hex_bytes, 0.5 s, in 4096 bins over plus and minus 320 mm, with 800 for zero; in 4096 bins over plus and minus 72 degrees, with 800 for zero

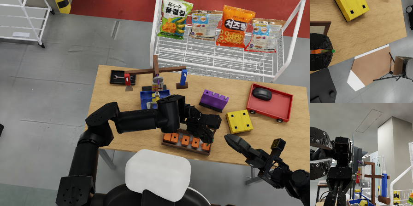R 304 1039 301, -80 -20 56, -16 98 13, 22. L 272 1206 332, 56 79 -25, -42 0 -91, 7. Camera 1328, 1 92 39, 100 -2 0

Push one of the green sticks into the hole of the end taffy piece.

7C57E48029278AEA1BC338E18096B881485182AFFF
